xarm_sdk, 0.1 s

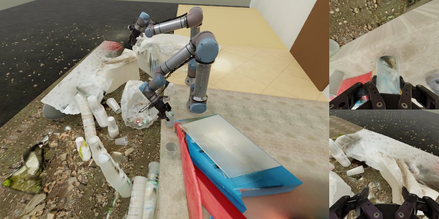R 631 -315 494, 54 15 -83, 38 -92 8, 87. L 204 391 254, -65 28 -71, -39 -92 0, 61. Camera 192 1258 1171, 5 -72 -69, -100 -6 0
right.set_servo_cartesian([630.9, -314.9, 494.1, 174.7, -33.4, 25.1])
right.set_gripper_position(846)
left.set_servo_cartesian([204.2, 390.5, 253.7, -180.0, 44.9, -23.1])
left.set_gripper_position(591)

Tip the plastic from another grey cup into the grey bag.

right.set_servo_cartesian([631.0, -314.8, 494.2, 174.7, -33.4, 25.1])
right.set_gripper_position(850)
left.set_servo_cartesian([202.9, 391.1, 251.3, -180.1, 44.9, -23.2])
left.set_gripper_position(192)
